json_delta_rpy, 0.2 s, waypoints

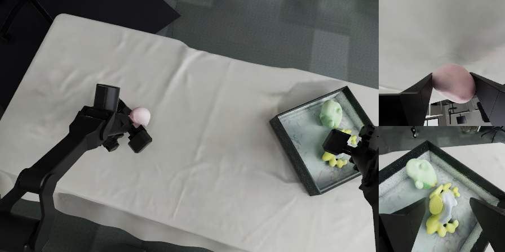R 589 -405 99, 66 -11 -74, -17 -99 0, 69. L 514 228 48, 46 -21 -86, 58 81 11, 53. Camera 269 -3 844, 32 8 -94, 25 -97 0

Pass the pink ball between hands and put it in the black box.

{"right": {"position": {"x": -8.8, "y": 134.9, "z": 52.4}, "rotation": {"roll": 11.0, "pitch": -17.3, "yaw": 3.5}, "grip": 1.00}, "left": {"position": {"x": -12.8, "y": -85.9, "z": 72.6}, "rotation": {"roll": 14.9, "pitch": -3.5, "yaw": -40.3}, "grip": 0.14}}
